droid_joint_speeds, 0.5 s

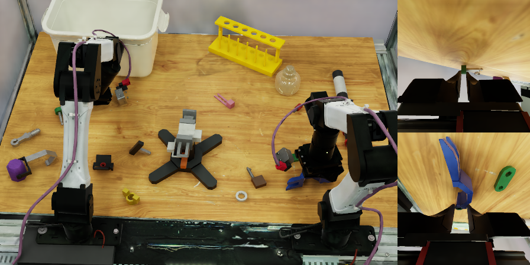R joints 9 75 36 -51 0 -95, 185 -313 34, 0 -1 -100, 97 23 0, 30. L joints -4 132 96 -57 -32 62, 411 397 28, -2 53 -85, -92 -35 -20, 12. Camera -668 0 1199, 64 2 -77, 3 -100 0

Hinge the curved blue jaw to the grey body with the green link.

[0.05, 0.06, 0.45, -0.36, -0.41, 0.16, 1.00, -0.06, -0.36, -0.17, 0.00, 0.26, -0.27, 1.00]
